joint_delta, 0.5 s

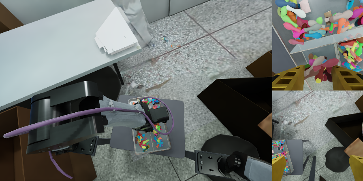R joints -12 77 98 -83 -5 -11, 278 -355 316, 49 -2 -87, 0 -100 2, 93. L joints -67 120 57 -29 0 -68, 119 23 -78, -1 3 -100, 1 -100 -3, 36. Camera 51 0 561, 37 11 -92, 13 -99 -7

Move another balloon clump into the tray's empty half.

L484527472571500427494
